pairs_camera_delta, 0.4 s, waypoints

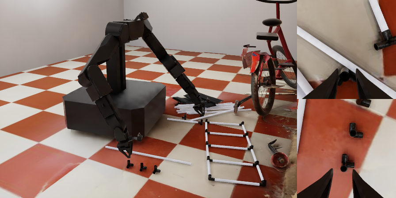R -106 309 1500, 29 91 29, -17 35 -92, 33. L 430 120 2143, 41 91 8, -50 29 -82, 31. Base. Camera 878, 0 -94 -34

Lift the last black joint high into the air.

R: position x=+0 y=+0 z=+1 rotation rx=-0.1 ry=-0.2 rz=+0.5 grip=+1 | L: position x=+0 y=-1 z=+2 rotation rx=-0.4 ry=+0.3 rz=+0.1 grip=-2 | base forward=+0 left=+0 turn_left=+0.0
